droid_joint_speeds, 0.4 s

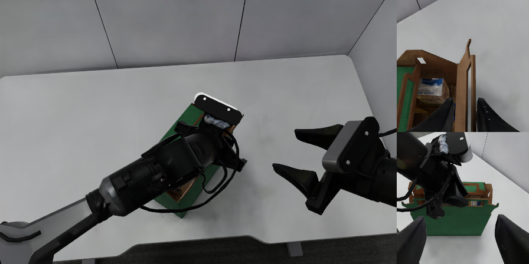R joints 3 50 -71 40 71 -49, 191 -168 404, 57 65 -51, 78 -63 6, 60. L joints -57 101 -96 19 54 -28, 280 -74 274, 50 -39 -77, -61 -79 0, 19. Camera 12 -15 845, 45 -2 -89, -5 -100 0

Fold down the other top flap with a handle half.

[0.00, 0.00, 0.00, 0.00, 0.00, 0.00, 0.39, -0.02, 0.00, 0.01, 0.04, 0.00, -0.05, 1.00]
